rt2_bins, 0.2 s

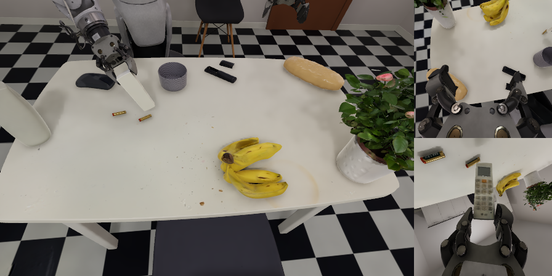R 444 -75 143, 70 36 -62, -16 92 36, 50. L 355 452 230, 75 -30 -59, -37 -93 1, 121. Camera 990 -12 541, -56 21 -80, 27 96 6

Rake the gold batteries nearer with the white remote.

0 111 114 127 166 149 99 238 128 128 128 128 128 128 0
